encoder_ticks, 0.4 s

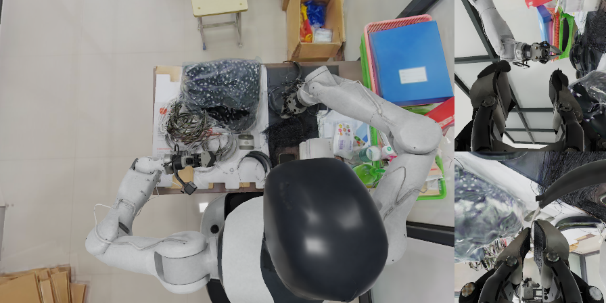R joints 16 -53 -31 -80 129 56 -9, 455 -148 131, -5 33 -94, -90 -42 -10, 3. L joints 68 -31 -40 -87 120 42 68, 292 159 195, -1 -100 8, 13 -8 -99, 41. Camera 141 121 1227, 16 -2 -99, -11 -99 0
2225,1444,1695,1134,3521,2689,1951,3,2824,1694,1589,1063,3412,2522,2825,41

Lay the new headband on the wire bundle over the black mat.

2237,1348,1593,1200,3525,2662,1928,0,2824,1693,1589,1063,3412,2522,2825,42
